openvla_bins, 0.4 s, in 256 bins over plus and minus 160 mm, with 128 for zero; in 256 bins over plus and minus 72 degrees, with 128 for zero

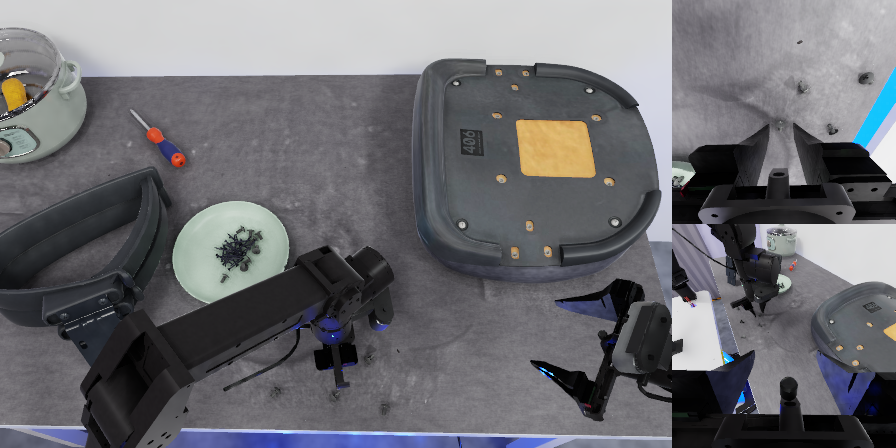R 275 140 681, -69 -8 72, 52 -75 41, 87. L -7 190 847, 1 51 86, 16 85 -50, 34. Camera 850, -2 -49 -87

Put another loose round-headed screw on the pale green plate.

128 128 128 128 128 128 255 128 130 129 128 128 128 0
